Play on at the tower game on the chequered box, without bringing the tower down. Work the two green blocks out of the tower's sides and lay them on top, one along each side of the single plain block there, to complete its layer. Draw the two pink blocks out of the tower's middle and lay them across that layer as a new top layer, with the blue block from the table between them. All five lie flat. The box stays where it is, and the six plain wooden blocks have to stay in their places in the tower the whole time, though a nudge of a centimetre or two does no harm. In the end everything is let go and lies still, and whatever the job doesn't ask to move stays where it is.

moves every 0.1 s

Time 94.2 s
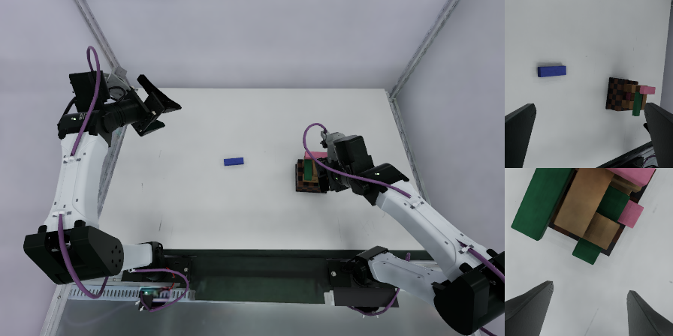C561 R562687342489581558596493527063 L445644371544552574569428510092

R501491504518532509500
R501496506517531508500
R501499507516529508500
R502506513514523506500
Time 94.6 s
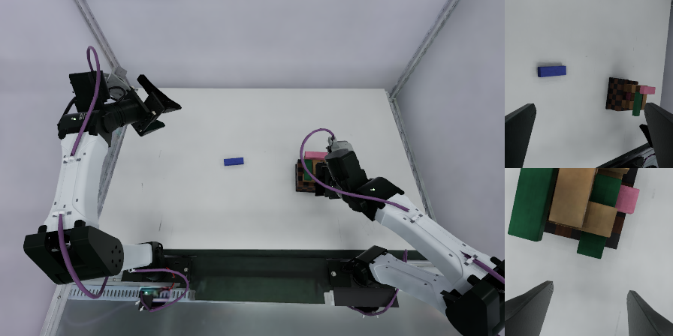C561 R561690339499576565600497505063 L445644371544552574569428510092

R503509517512517504500
R503507519511512503500
R500505520510508502500
R499503520510506502500
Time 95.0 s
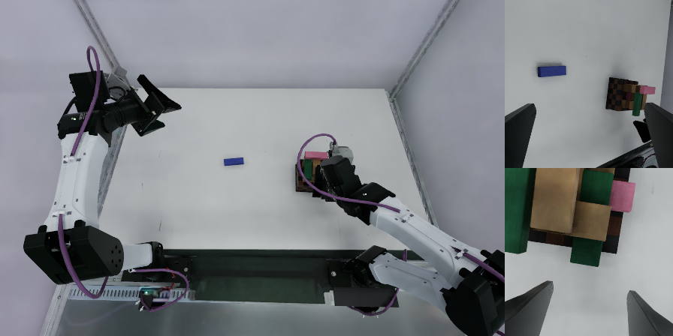C561 R561696340502574567600499498063 L445644371544552574569428510092

R499501519509505501500
R500498517509505501500
R501496516508505501500
R502497516508505501500
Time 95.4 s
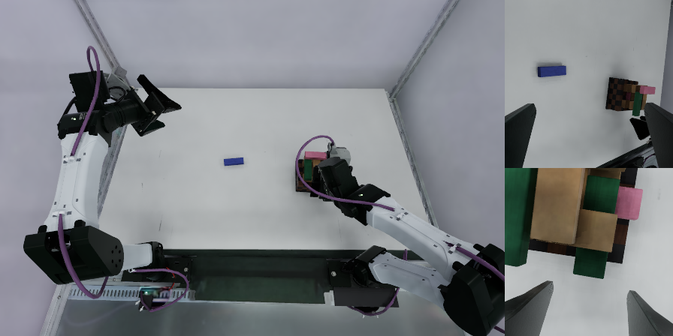C561 R560698342501573569600500498063 L445644371544552574569428510092

R503500515507505500500
R503501515507505500500
R503500514506505500500
R503496514507505500500
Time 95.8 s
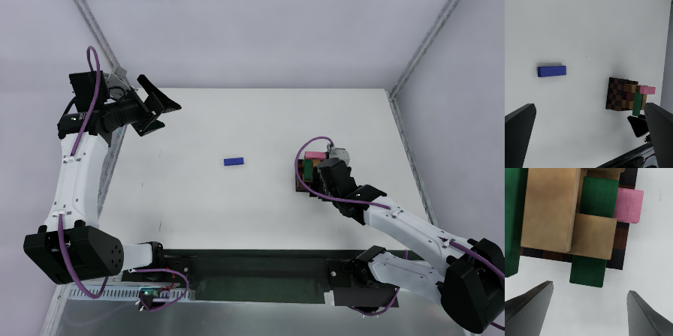C561 R560701343502573568600500497063 L445644371544552574569428510092

R502493513507504500500
R502492512507504500500
R503492511506504500500
R503493510506504499500
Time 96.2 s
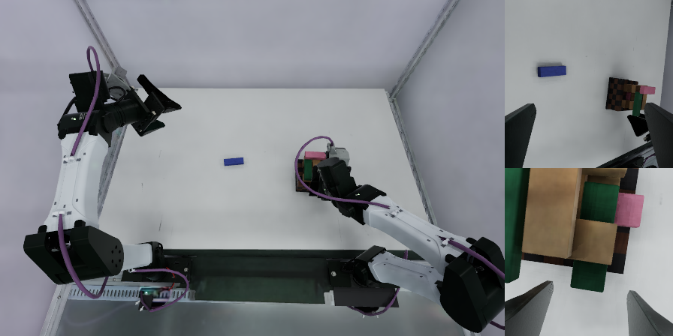C561 R560701344502572569600501496063 L445644371544552574569428510092

R503493510506504499500
R503494509505504499500
R503495506504503499500
R502497504
